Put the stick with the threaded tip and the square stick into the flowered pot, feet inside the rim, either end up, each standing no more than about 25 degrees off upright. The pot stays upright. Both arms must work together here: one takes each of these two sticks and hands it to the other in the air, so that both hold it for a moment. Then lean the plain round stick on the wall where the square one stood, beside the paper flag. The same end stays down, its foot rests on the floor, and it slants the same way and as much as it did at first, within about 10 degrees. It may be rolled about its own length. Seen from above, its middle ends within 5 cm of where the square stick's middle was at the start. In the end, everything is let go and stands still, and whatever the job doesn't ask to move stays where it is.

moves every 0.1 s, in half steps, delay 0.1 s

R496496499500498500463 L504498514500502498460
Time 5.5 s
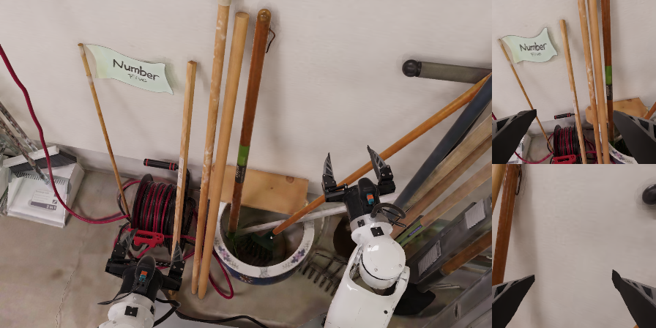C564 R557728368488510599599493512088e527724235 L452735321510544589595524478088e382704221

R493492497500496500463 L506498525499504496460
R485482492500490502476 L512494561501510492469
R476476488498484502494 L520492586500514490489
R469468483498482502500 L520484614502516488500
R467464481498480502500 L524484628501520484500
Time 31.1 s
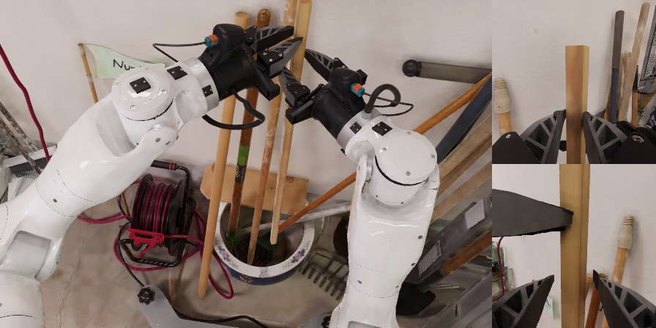C564 R518653373445506583583503555045e547705266 L520637371583506555556495417021e410673298

hold
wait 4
R500502500500500500460
R500502500500500500460
R500502500500500500470
R500502500500500500479
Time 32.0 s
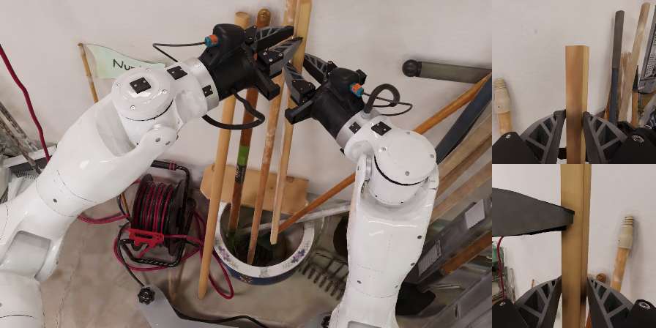C564 R518653374445506583583503555022e547705266 L520637371583506555556495417021e410673298

R500502500500500500479
R500500500500500500479
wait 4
L500500500500500500531
L500500500500500500531
L500500500500500500525
L500500500500500500506
L502500500
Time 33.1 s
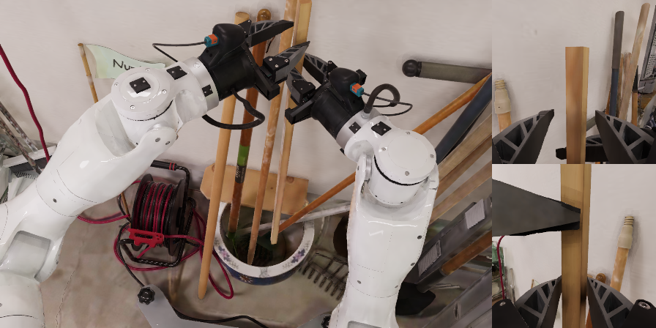C564 R518653374445506583584503555022e547705266 L520637371583506555556495417049e409673298

L502502500
L500502502
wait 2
L489500492
L475498484
R501512508498504500490 L442502467
R502524514498506500490 L416508452498498502500
R502554526494512501490 L412560469495484509500
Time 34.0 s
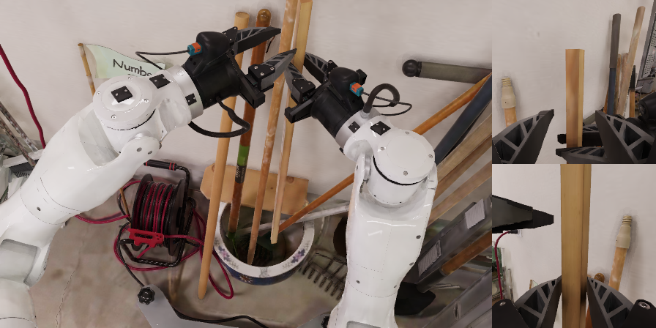C564 R518654374446506584584503553022e546705266 L512637366583506555556495417049e404675295

R506578540492518501490 L424604492492474513500
R506602550490520502490 L444640507484472515500
R506614554488524502490 L452642520484468515500
R508620553488524502490 L461648520484470517500
R506620552490522502490 L461650522486470516500
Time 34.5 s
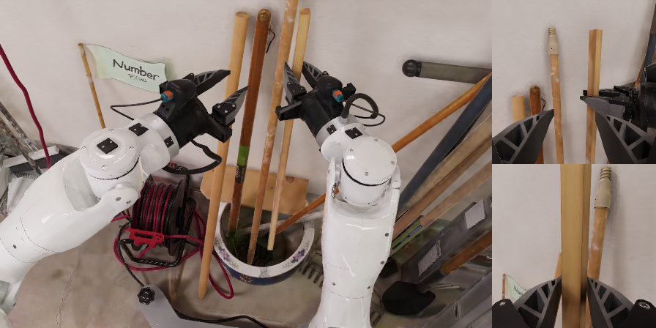C564 R521674386463511592593507536022e538710262 L495664367565521573575495434049e392684285

R514622548490520502490 L463650524486470516500e514550475
R511624545488518502490 L467652523484472517500e523554478
R517624544490518500490 L477654522486474512500
R519622542490518500490 L482654525487476510500
R521624541490518500490 L491658522487480510500
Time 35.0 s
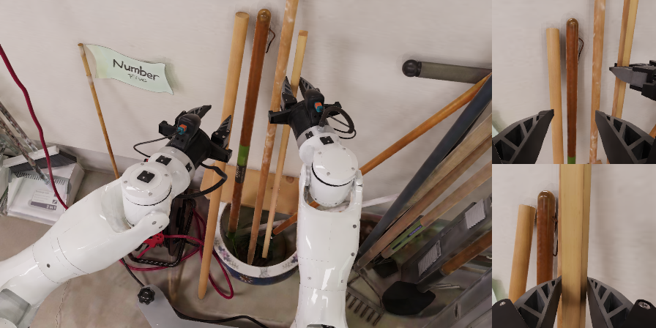C564 R525704399480518596598508518022e530711261 L486700374541536584590500456049e396695279

R519616544492516499490 L492654526490482512500
R518598540494514499490 L494656523490482512500
R517584534494514501490 L492656524489482510500
R513562528496510501490 L494656523489482510500
R510550523496508501490 L492656526491480509500e578534496
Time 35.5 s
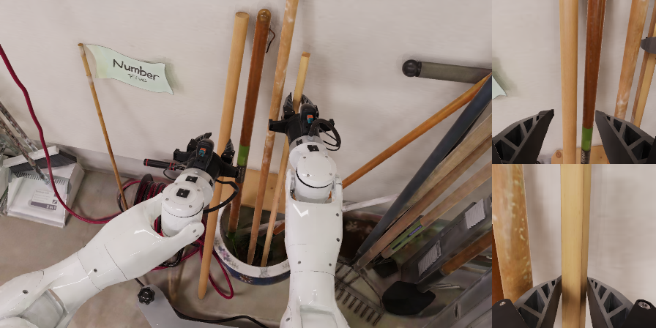C564 R530731407494524597600509504022e528707267 L484738381523545586596505472049e408704278

R509528517498506500490 L495632519491484509500e574528496
R504514512 L492610513491488507500
R503500508 L492568511497492505500
R503496506 L495544507497494505500
R505492503 L499518504
